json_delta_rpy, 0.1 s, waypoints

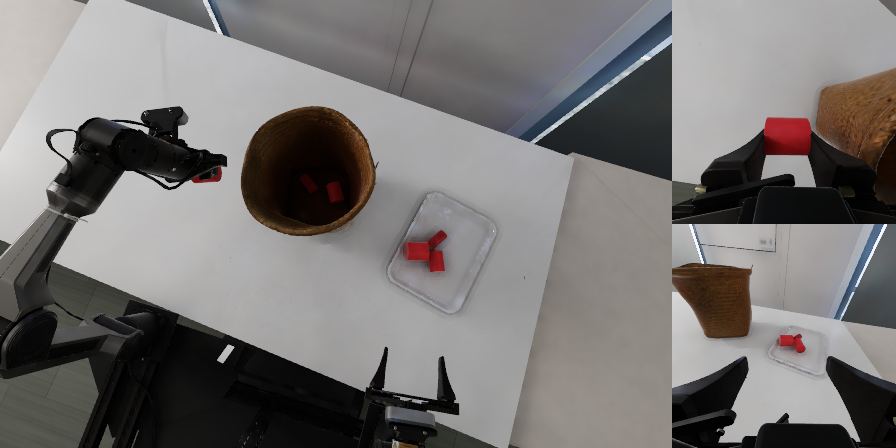R 180 -259 161, 94 20 -28, 24 -97 9, 100. L 367 263 195, 23 -8 -97, 38 -91 16, 49. Camera 243 -74 843, 18 7 -98, 37 -93 0

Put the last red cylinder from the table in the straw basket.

{"right": {"position": {"x": 0.0, "y": 0.0, "z": 0.2}}, "left": {"position": {"x": -0.4, "y": -55.9, "z": 69.4}, "rotation": {"roll": -2.7, "pitch": -3.5, "yaw": -0.2}, "grip": 0.35}}
